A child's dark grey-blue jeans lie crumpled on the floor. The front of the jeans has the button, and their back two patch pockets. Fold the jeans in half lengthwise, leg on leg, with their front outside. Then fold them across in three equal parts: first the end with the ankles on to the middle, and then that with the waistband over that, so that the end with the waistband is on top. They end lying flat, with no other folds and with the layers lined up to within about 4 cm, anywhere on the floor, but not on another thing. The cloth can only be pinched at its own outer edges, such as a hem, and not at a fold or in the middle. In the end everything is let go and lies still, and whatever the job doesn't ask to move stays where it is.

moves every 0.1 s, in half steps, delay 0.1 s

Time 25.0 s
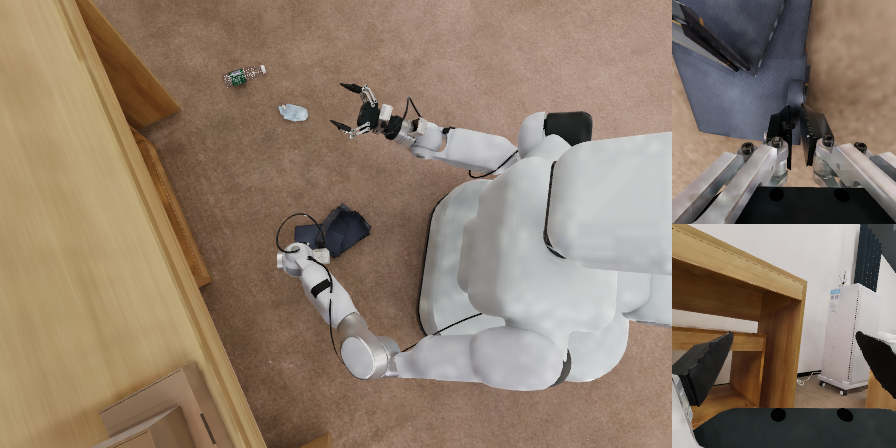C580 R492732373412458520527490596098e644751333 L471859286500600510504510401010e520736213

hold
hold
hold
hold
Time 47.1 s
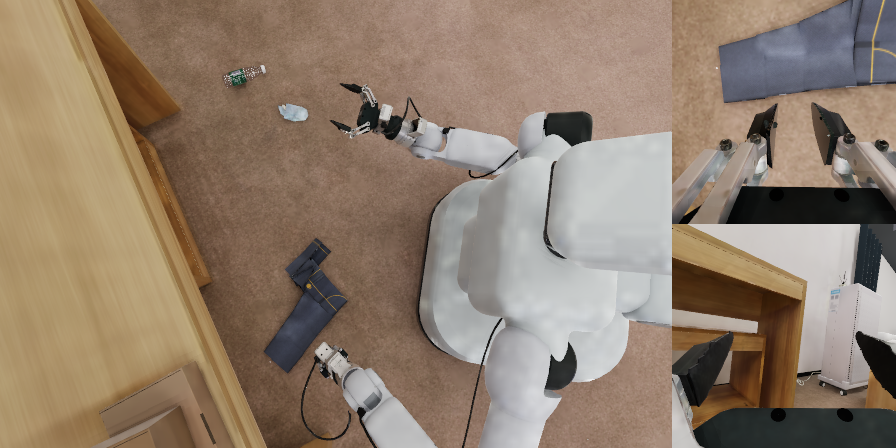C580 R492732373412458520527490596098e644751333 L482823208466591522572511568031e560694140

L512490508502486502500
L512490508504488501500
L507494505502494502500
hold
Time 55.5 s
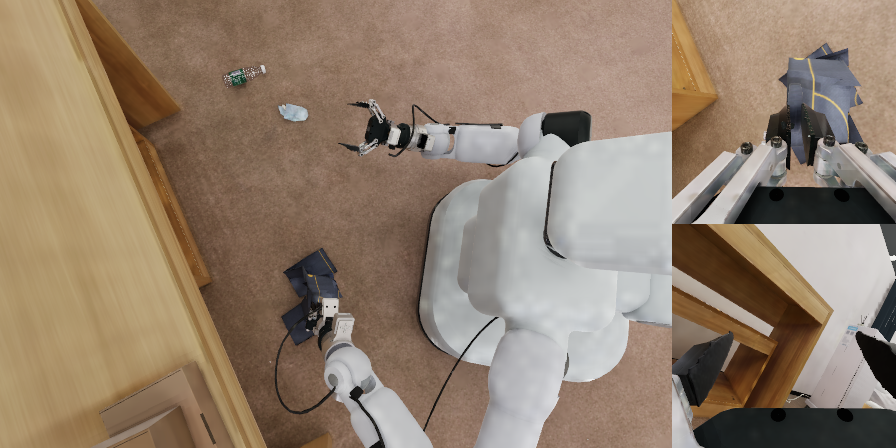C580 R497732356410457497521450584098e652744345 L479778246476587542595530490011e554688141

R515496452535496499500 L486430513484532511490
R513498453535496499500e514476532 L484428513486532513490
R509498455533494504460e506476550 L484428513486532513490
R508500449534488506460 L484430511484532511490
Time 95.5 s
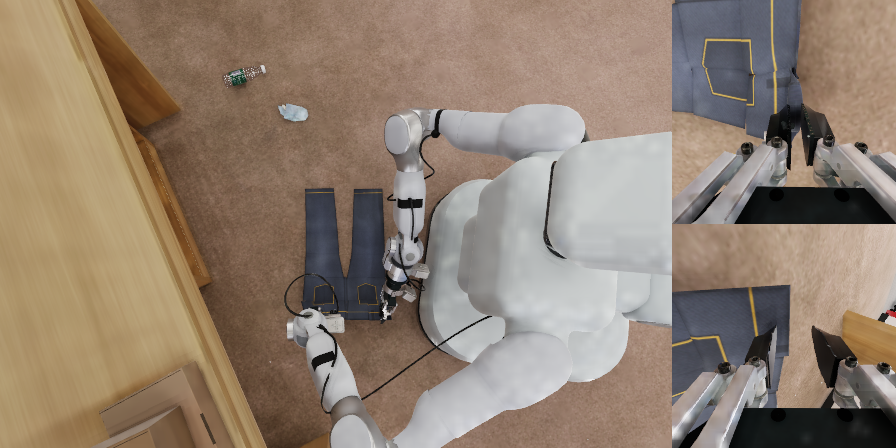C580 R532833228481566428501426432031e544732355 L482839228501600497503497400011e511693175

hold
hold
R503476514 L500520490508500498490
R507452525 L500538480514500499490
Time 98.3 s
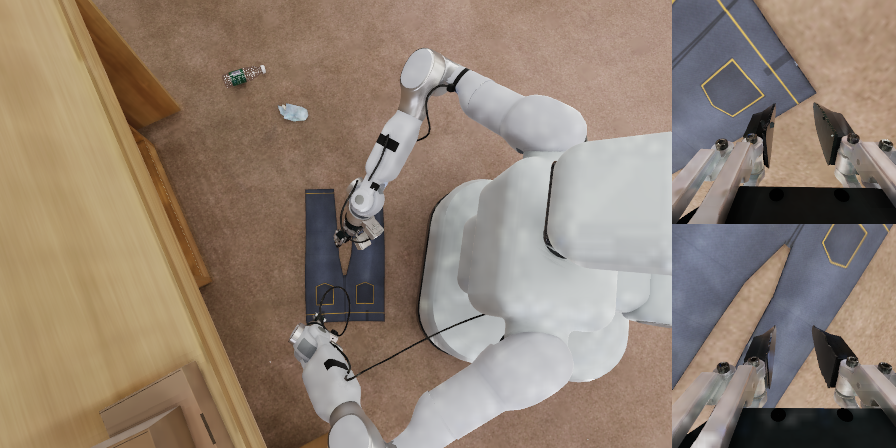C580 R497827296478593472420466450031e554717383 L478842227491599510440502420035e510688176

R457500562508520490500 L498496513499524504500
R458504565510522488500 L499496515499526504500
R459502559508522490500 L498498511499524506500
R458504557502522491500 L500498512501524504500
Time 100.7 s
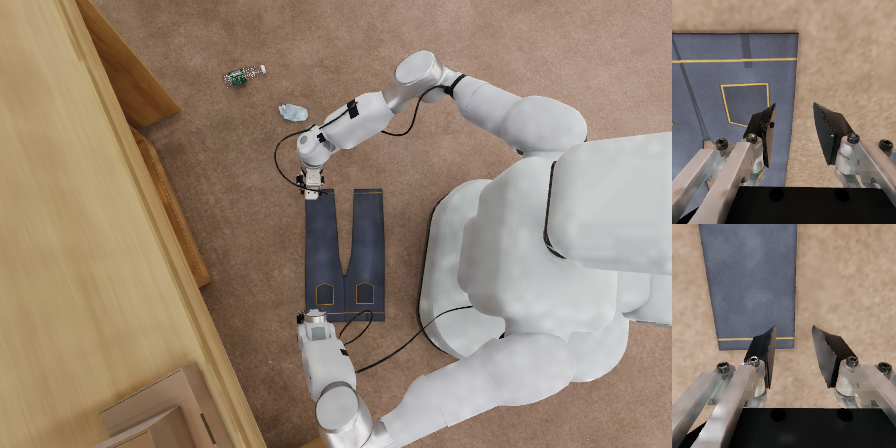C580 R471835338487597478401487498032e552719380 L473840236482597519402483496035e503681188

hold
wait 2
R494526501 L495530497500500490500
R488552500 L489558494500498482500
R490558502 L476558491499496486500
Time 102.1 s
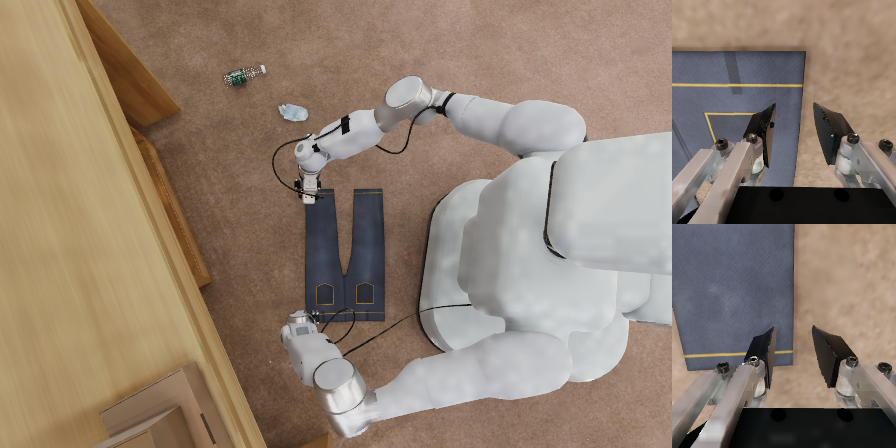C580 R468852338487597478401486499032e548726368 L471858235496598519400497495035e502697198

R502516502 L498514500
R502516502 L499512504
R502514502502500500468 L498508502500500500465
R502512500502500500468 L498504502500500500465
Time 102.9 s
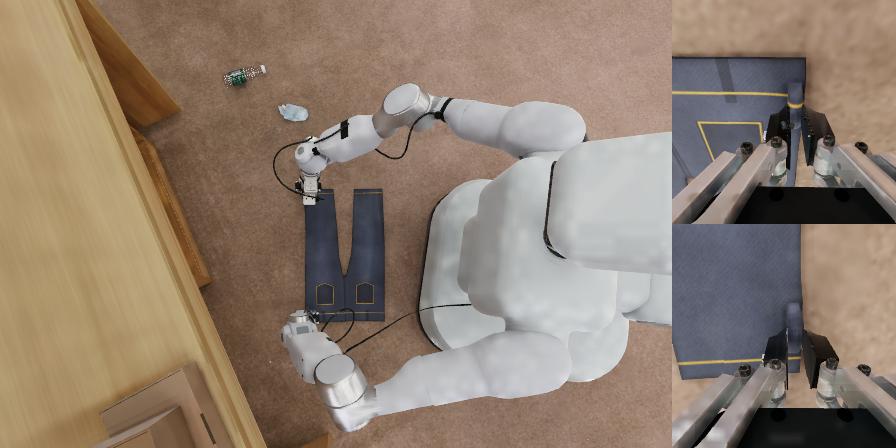C580 R468855338487597478401487499012e547728365 L471861235496598519400496495011e502700200

hold
hold
hold
hold
R511468502 L506460501500500508490
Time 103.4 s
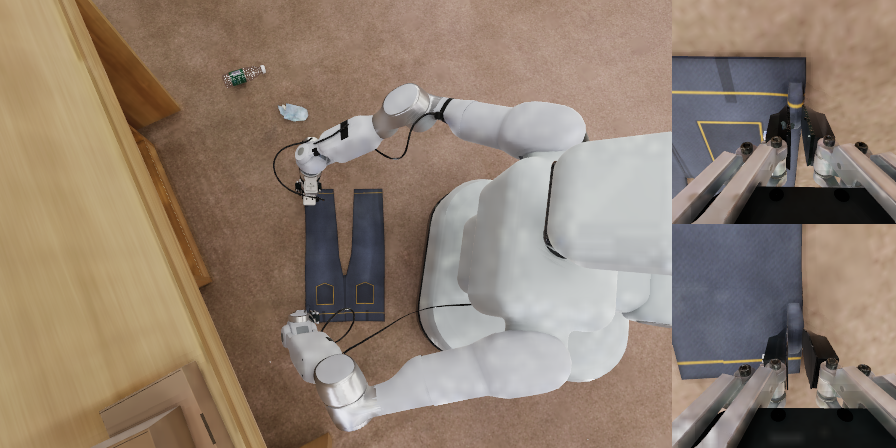C580 R468856338487597479401487499012e547728366 L471861235496598519400496495011e502698199

R519434504 L514420499500500518490
R527416505 L535404501502500518490
R531414502 L556410503502502512490
R543418500 L564416506
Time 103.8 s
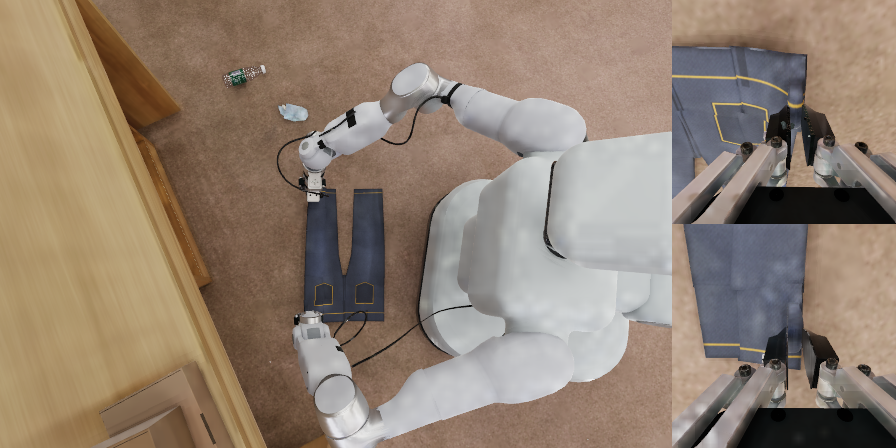C580 R473844340488597480401488499012e552722377 L472845234483597518402484494011e502685190

R549420500 L562416506
R562428502 L566420505
R567432501 L572424504e534448444
R569448501e567476548 L574442504e533464451
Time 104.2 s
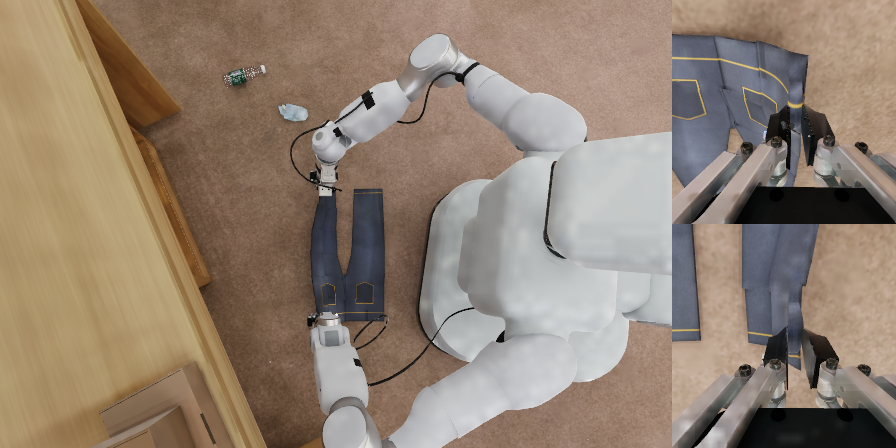C580 R484830340488597480401487499012e562715390 L483828234482597518402482495011e507671181

R567460501e565482540 L569456509
R561474500 L558466505
R564486502 L558476503
R568494503 L562484504
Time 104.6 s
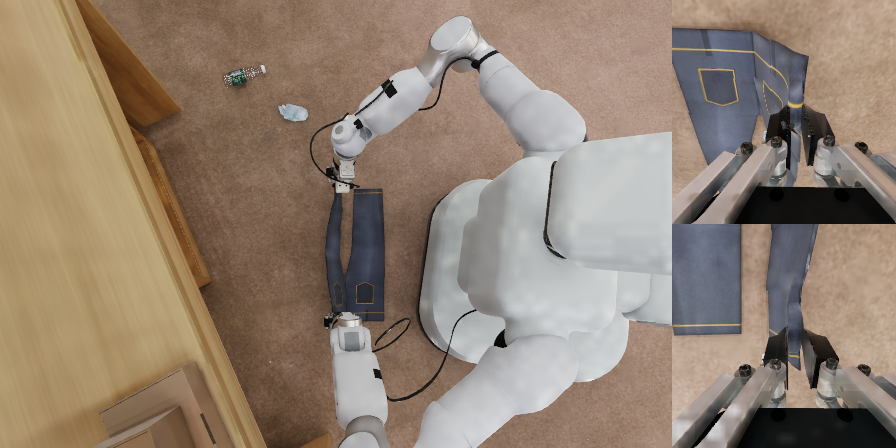C580 R497823341488597479401487499012e574711398 L495820235482597519402483495011e512666173

R568500503 L562490504
R569510501 L562502502500502502490
R571518500 L566510501501502506490
R569520501 L569514501501502504490
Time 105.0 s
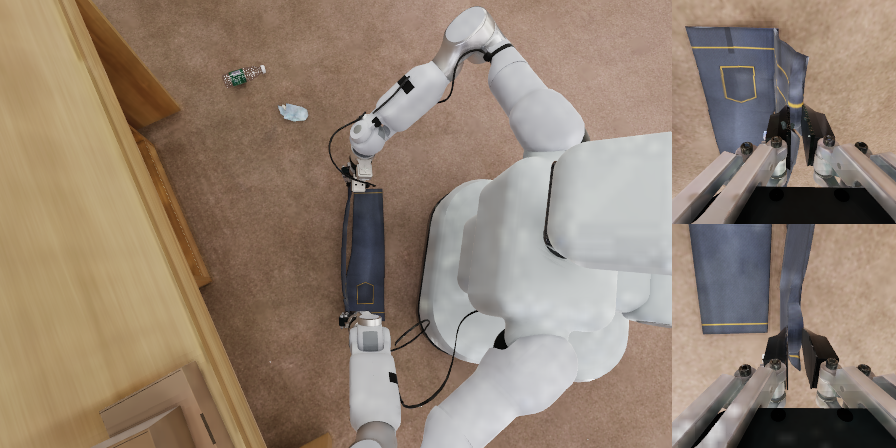C580 R511824341487597479401486499012e583708402 L508819236479596519402479496011e513669170

R566526503 L566522503500502510490
R564530502498502502490 L564532504499502516490
R562532502 L570532504500500512490
R559532500499500506490 L560538506e486562523
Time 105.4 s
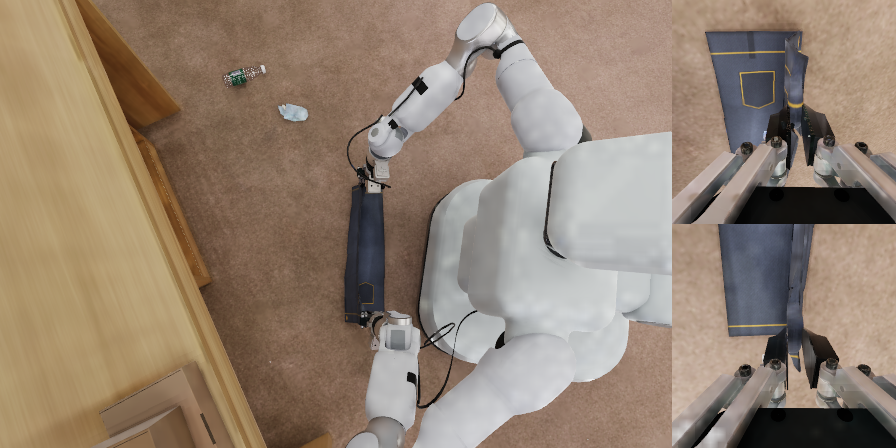C580 R523830342486597479401485500012e591707404 L519824236469593519405470496011e513679171

R553534500499500516490 L558546507e484560532
R557534499499500516490e549502502 L549544500
R556536497500500508490e538508499 L543548500498502492490
R546534495499500504490 L536552505499502486490
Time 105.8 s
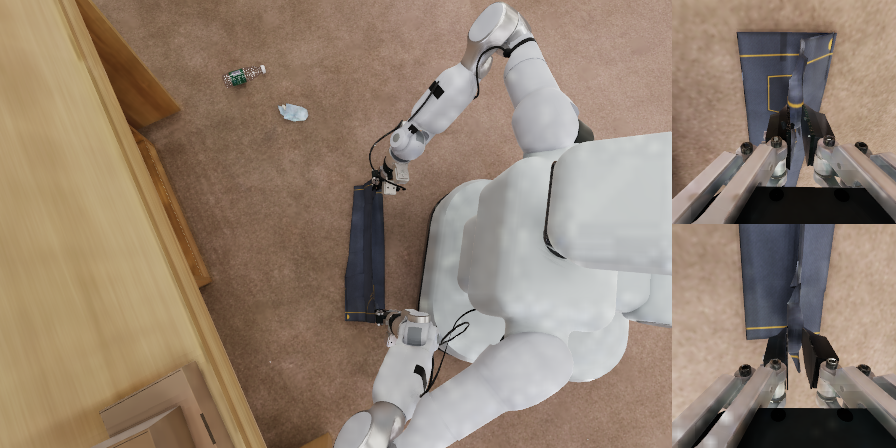C580 R531835342475595479403475500012e597707404 L529832237471594519404471497011e511690174

R528522497 L516534501500500492490
R523522502 L512532500500500490490
R518522498 L516536501501500484490
R520522498 L511536502499500486490
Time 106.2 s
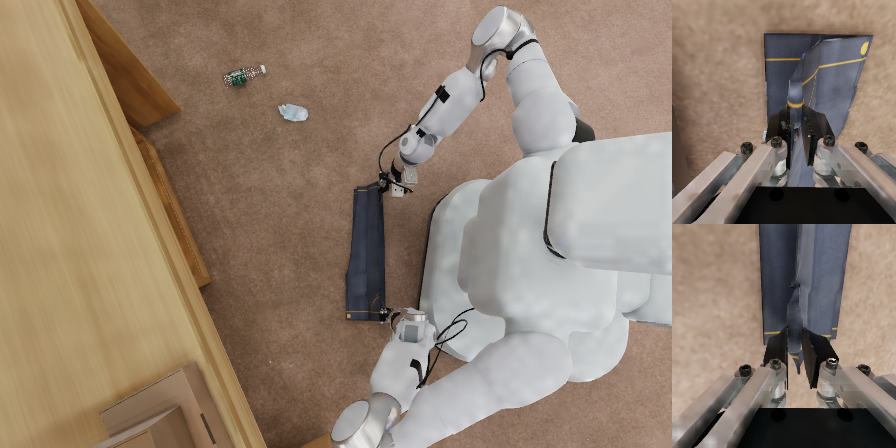C580 R536840342473594478404473500012e600708404 L535840238480596520402480497011e510694178

R514514497 L502520498499500494490
R508510498 L502516500500500492490
R505512497 L504520501500500490490
R506512499 L498520500500500492490
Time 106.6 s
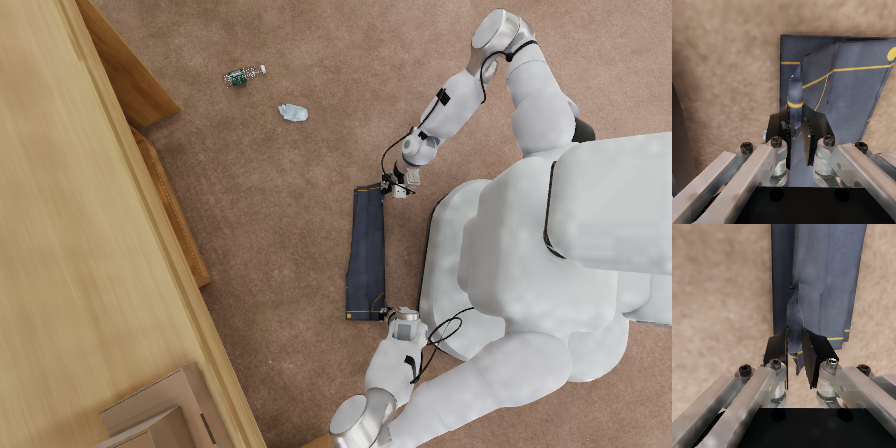C580 R538843342474594478404473500011e600710403 L538845238488597520401488498011e509695180

R506510499 L500516500500500492490
R506508499 L500516498499500494490
R505508497 L500516500499500494490
R506510499 L504516501500500492490
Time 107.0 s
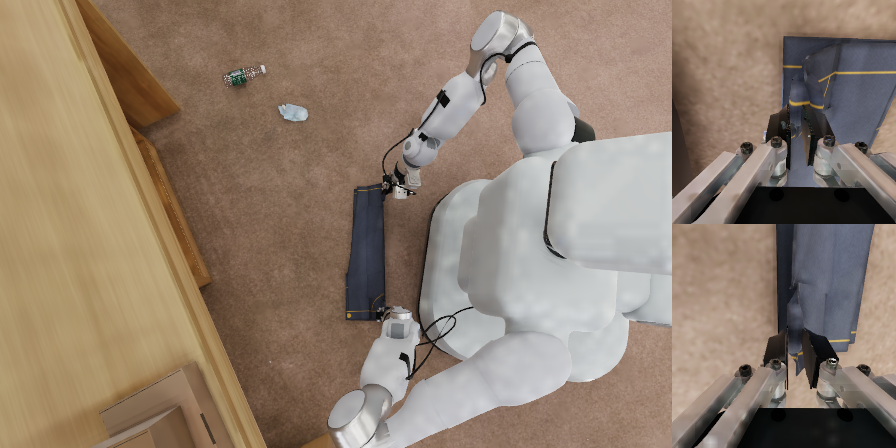C580 R539845341474594478404473500011e600711403 L538848239493598520400494498011e508696182

R504508499 L502512498501500494490
R504504499 L500510490
L500508490
L502506491
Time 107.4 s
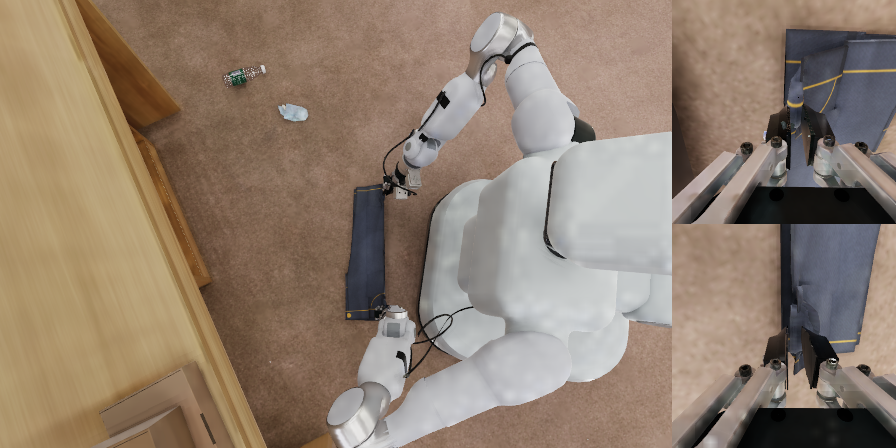C580 R540846341474594478404473500011e600711403 L538849240496598521400496498011e507696183

L504504491
L504504491
L504504491
L504504491
L504504491
L504504491
L504504491
L504504491
L504504491
L504504491
R500500500500500500522 L503504493498500498522
R500500500500500500522 L503504493498500498522
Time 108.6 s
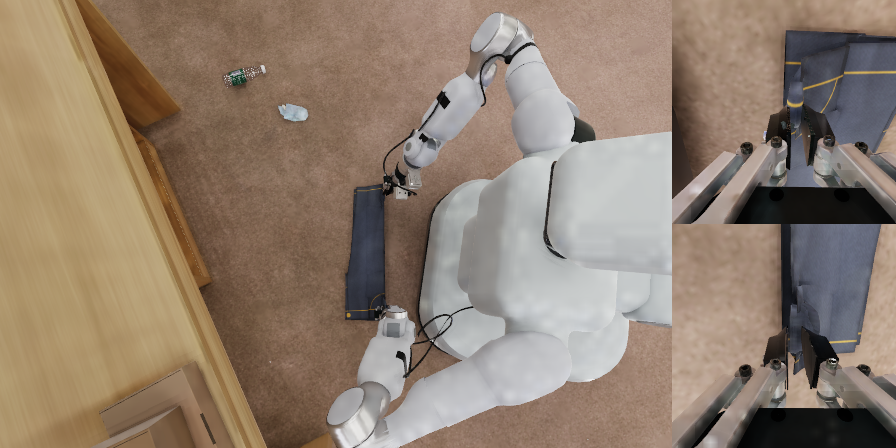C580 R540846341474594478404473500013e600711403 L538849240496598521400497498013e507696183

R500500500500500500518 L501504494498500500517
R500500500500500500505 L502500498500500500505
hold
hold
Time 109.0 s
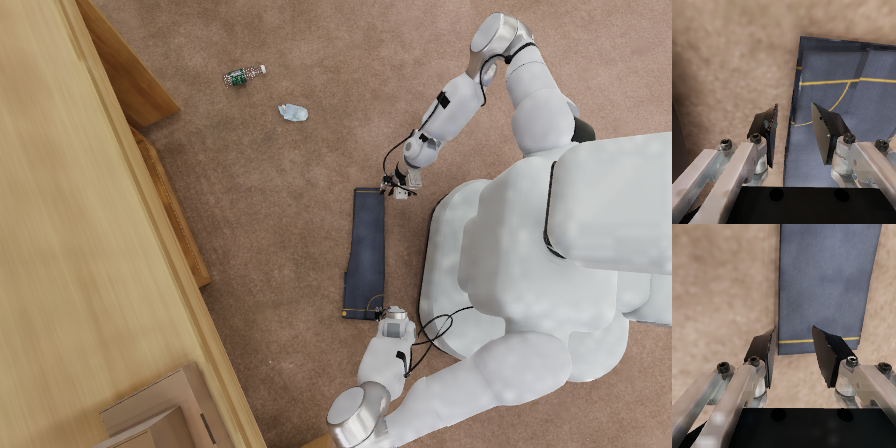C580 R540846341474594478404473500031e600711403 L539850238497598520400497498031e507696183

hold
R500480502502496500500 L501478496500496500500
R501460506502492500500 L506456491500492500500
R496466509506480501500 L507460486498478498500
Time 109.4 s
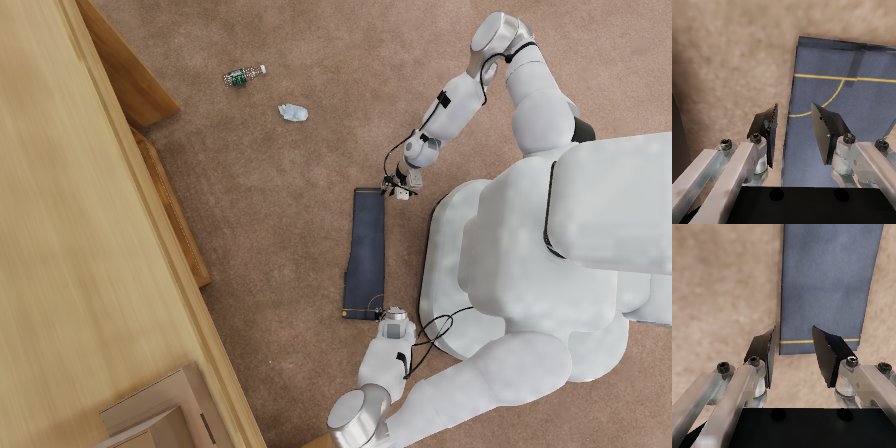C580 R541843341475594478404474497031e600710403 L539846237496598520400497495031e509694180

R494484509508468500500 L505474485497466495500
R491492504508464500500 L497480482497464495500
R487492507510464500500 L492480479495464497500
R487494509510466500500 L492480479495462497500
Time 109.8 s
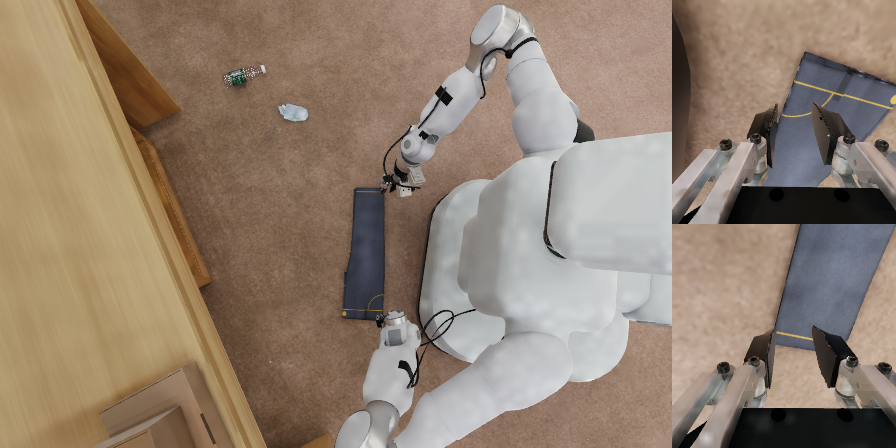C580 R540840342481596479408475470031e598707404 L538842232494599515405499470031e513691172

R487494509510466500500 L494480481497462496500
R487494509510464498500 L492480479497462496500
R485494507508464500500 L492480479497462496500
R482494510510464500500 L490478480497462496500e540492455
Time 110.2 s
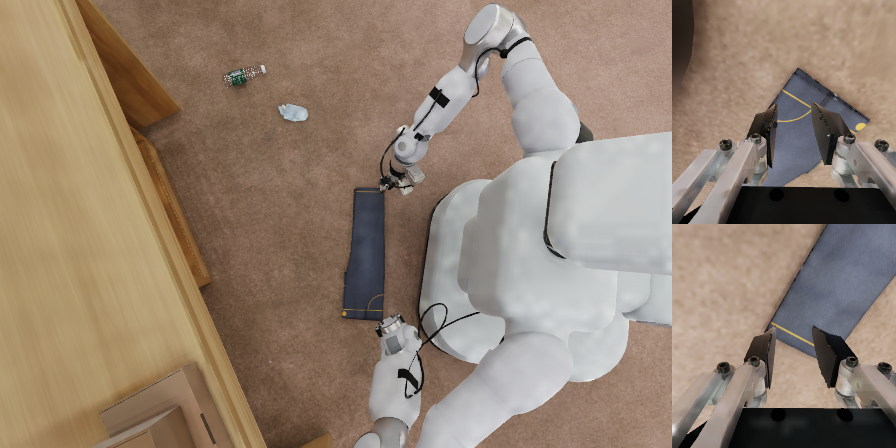C580 R538839343487597480417478448031e594707404 L537838228494599511415500447031e519689164

R488496511510466498500 L492478479497462496500e540494457
R483494507508466500500e487506496 L494480479497462496500
R486494511510464500500e489506496 L494482479495464497500
R485494509510464500500 L491480477495464497500
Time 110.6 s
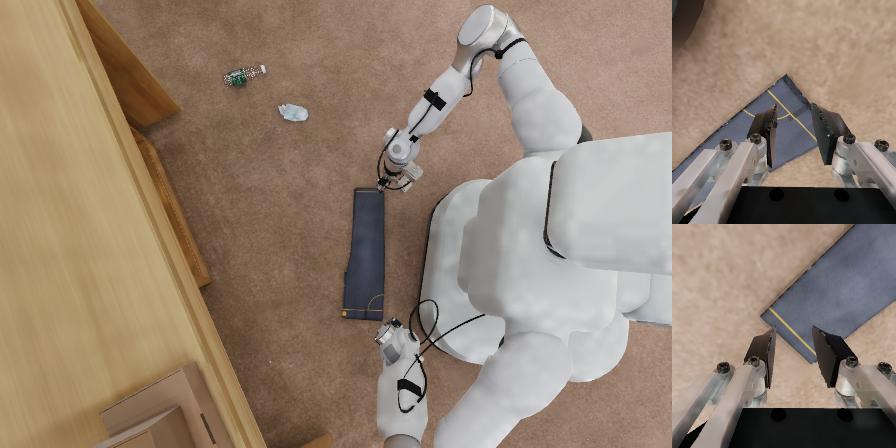C580 R536838344492598484434483426031e590707403 L536834222494600506433501426031e526687156

R483494507510464500500 L490480480497462496500
R485494509510466500500 L489480478497462496500
R485494509508466500500 L490480480497462496500
R485494509510464500500 L490480480495462497500
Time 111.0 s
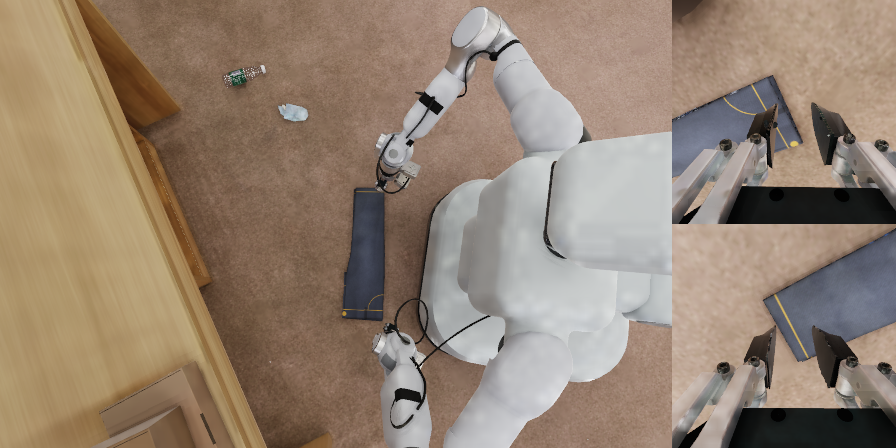C580 R534837345496599489457489411031e586708403 L534831217496600501457500410031e533685151

R486494511510464500500 L491480477495464497500e540496474
R489496504504480499500 L494488489500480498500e529500482
R491498506504484499500 L498490490500482498500
R491498506506478501500 L497488486498476498500
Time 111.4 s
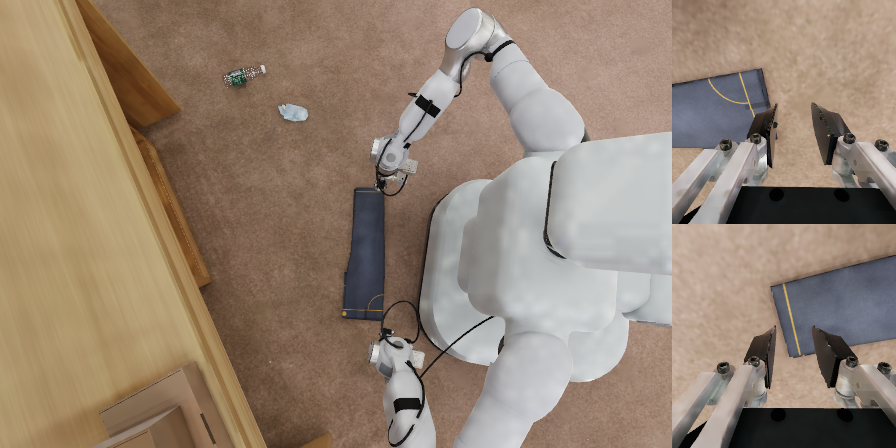C580 R532837345499600494476494403031e582707402 L533827213498600499477498403031e539684147

R491496504506478501500 L493488485498476498500
R495496503504488499500 L497492495498488498500
R493496504504490499500 L495492493498490500500
R493498505504486499500 L496492493500486498500
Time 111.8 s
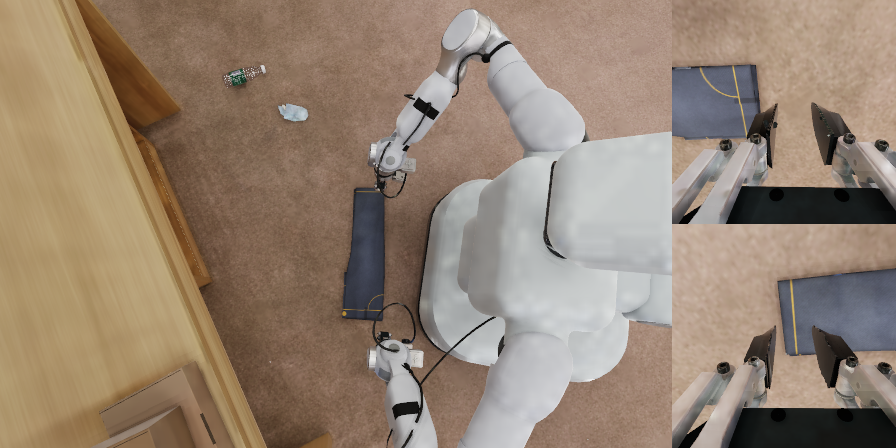C580 R532836346500600497489497401031e580707401 L532826210500600497490497401031e541683145

R491498504504484501500 L496490491500482498500
R493498505504484501500 L492490489498482498500
R495496503504488499500 L494492491498486498500
R496496501 L495496497
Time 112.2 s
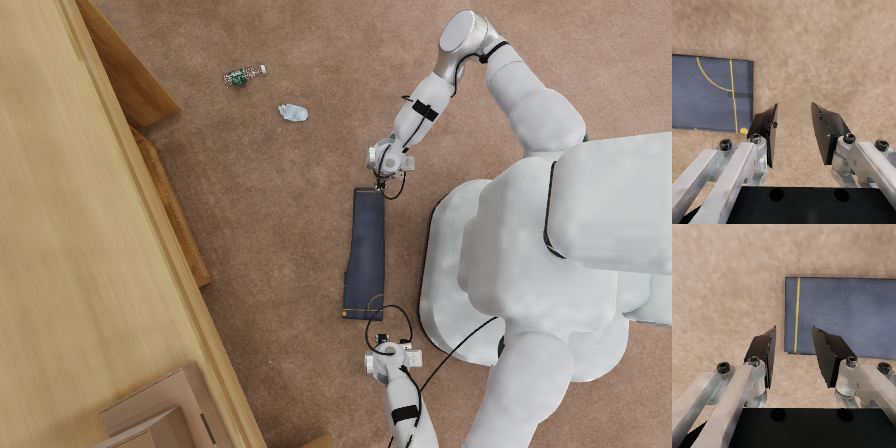C580 R531836347500600500500500400031e578707401 L532824209502600496501496400031e544682144

R496498499
hold
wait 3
R503528504500502500500
R507550507498504500500
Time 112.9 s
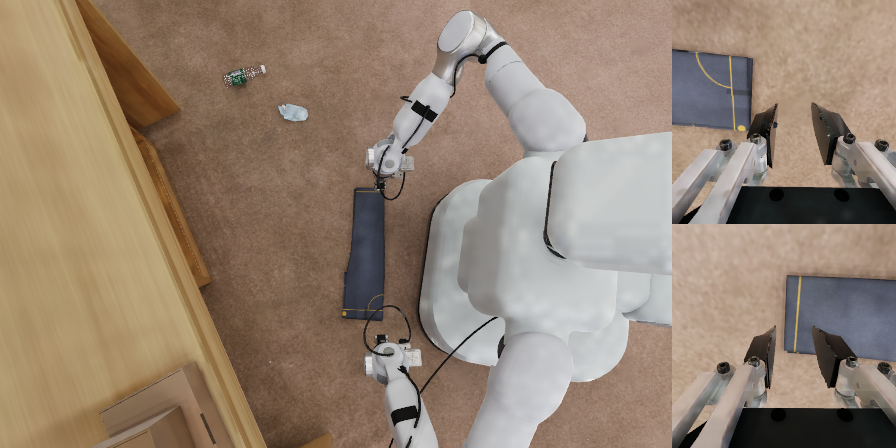C580 R530836346500600501501501400031e578708400 L532824209502600496503496400031e544682144

R516554509
R512544510502504500500
R507536505
R504530501
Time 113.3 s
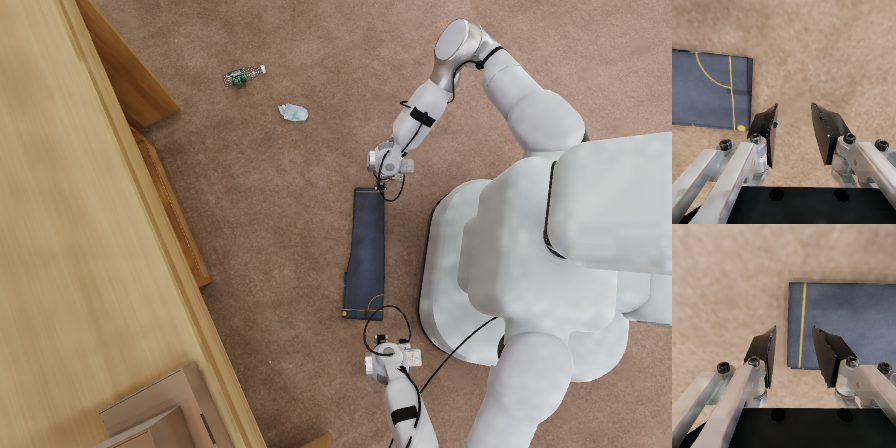C580 R532845347500600501499501400031e577711398 L532824209502600496503496400031e544682144

R505522503
R502518502e487500494
R502516502e485500495
R498516502
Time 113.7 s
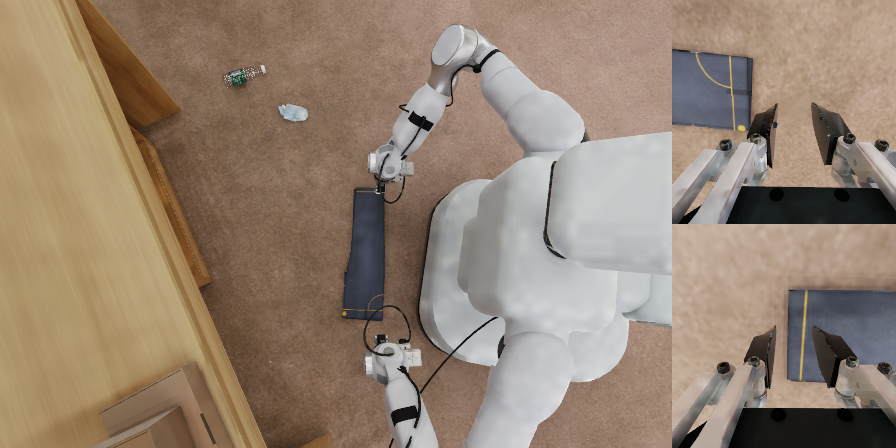C580 R533850347500600501499501400031e575713397 L532824209502600496503496400031e544682144

R497516505
R498516502
R502514502
R502508502500500500469
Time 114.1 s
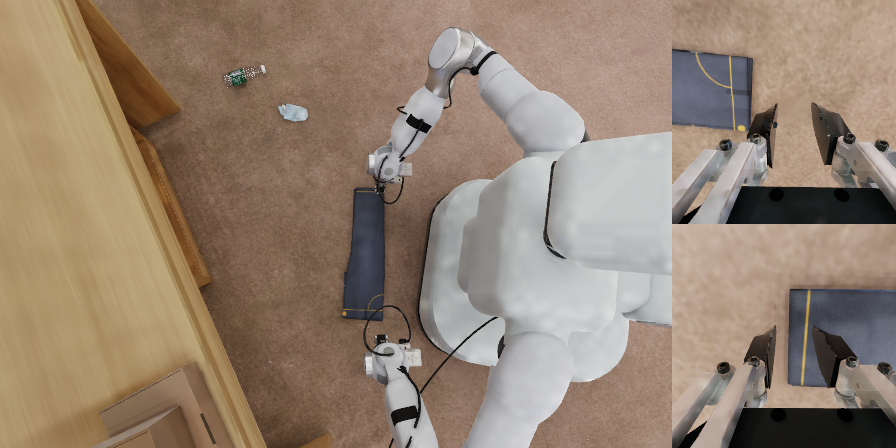C580 R532853347500600501499501400031e574714396 L532824209502600496503496400031e544682144

R500504502500500500469
R500502502500500500480
R500502502500500500490
R500502502500500500490
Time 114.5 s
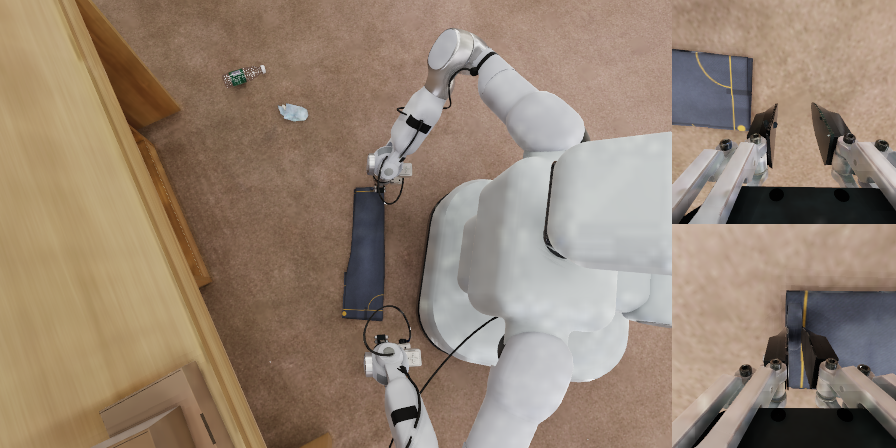C580 R532853347500600500499500400011e574715396 L532824209502600496503496400031e544682144

R500502502500500500490
hold
hold
hold
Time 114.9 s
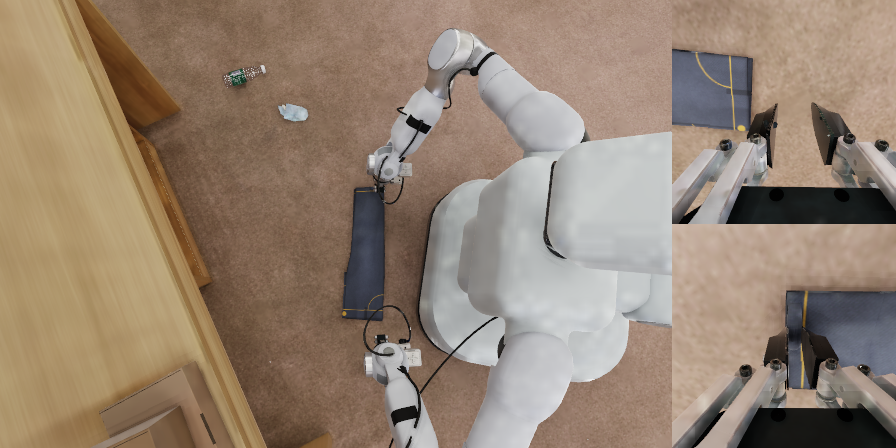C580 R532853348500600500499500400011e574715396 L532824209502600496503496400031e544682144

hold
hold
hold
R500460490
R502420477
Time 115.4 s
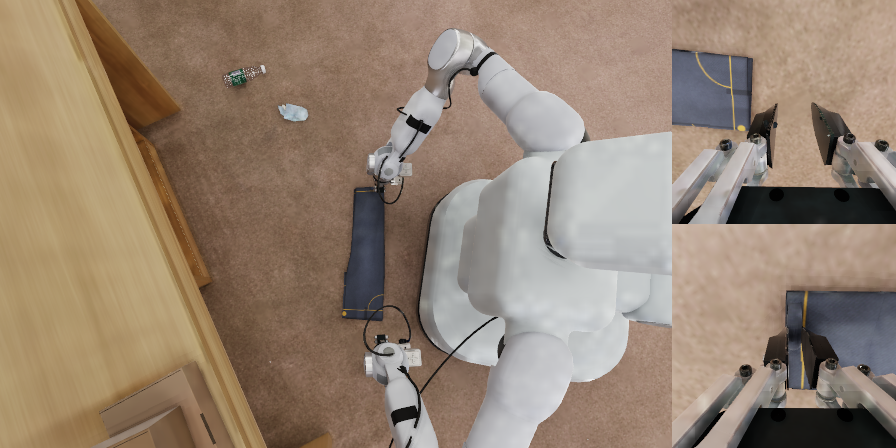C580 R533852348500600501499501400011e574714396 L532824209502600496503496400031e544682144

R493402463498500500490
R491404455
R489410443
R491416433498502500490
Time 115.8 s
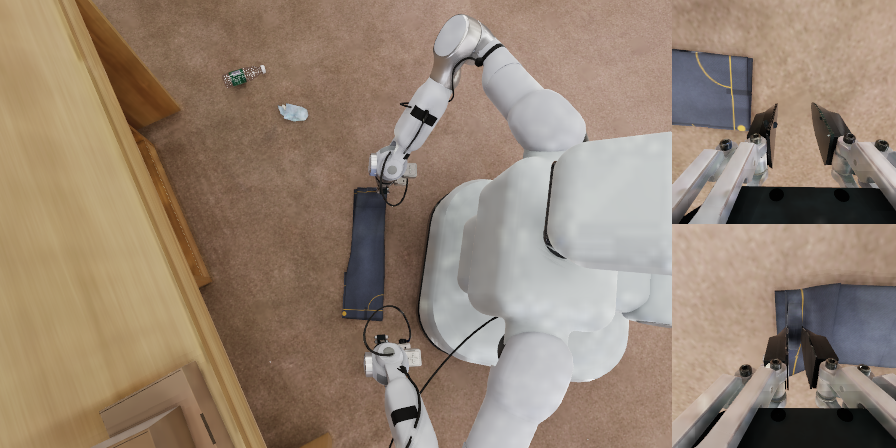C580 R533833340502600502498502400011e574708399 L532824209502600496503496400031e544682144

R489424423
R486428417
R488446419
R488464421
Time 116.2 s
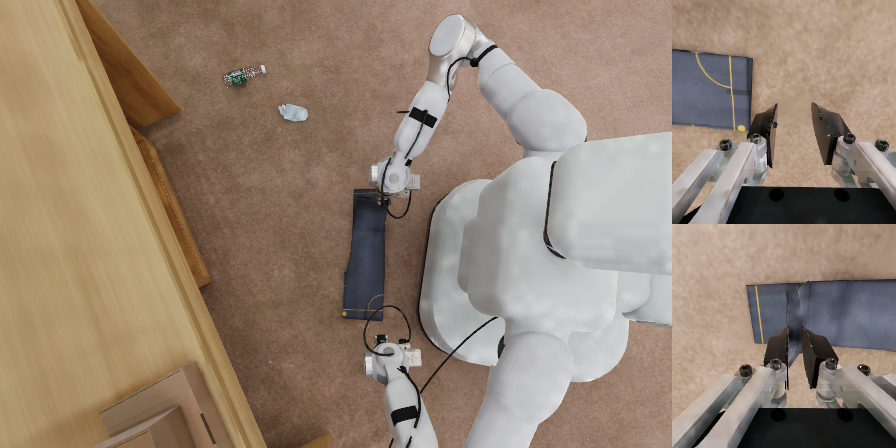C580 R532821328502600501497502400011e570708397 L532824209502600496503496400031e544682144

R492474430
R494478430496500503490
R493482426494502501490
R496484429494500499490
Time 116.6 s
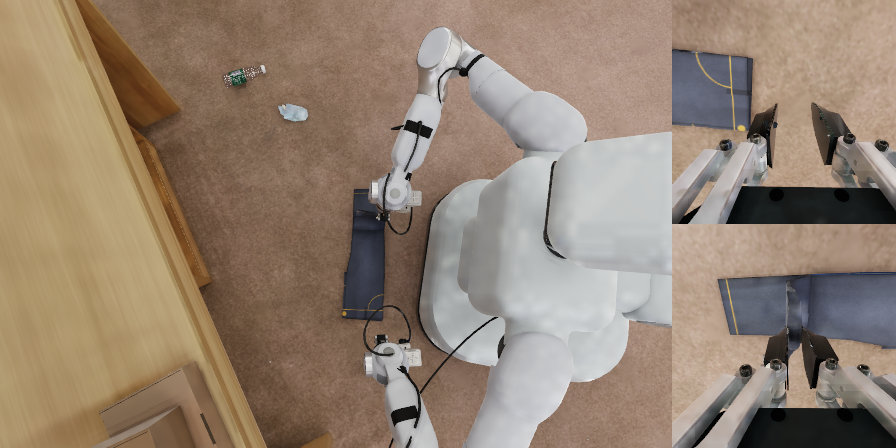C580 R531816312501600500496500400011e562713391 L532824209502600496503496400031e544682144

R494496430490500502490
R494506428484500501490
R497510435484500501490e484512483
R494518440490502500490e478518474
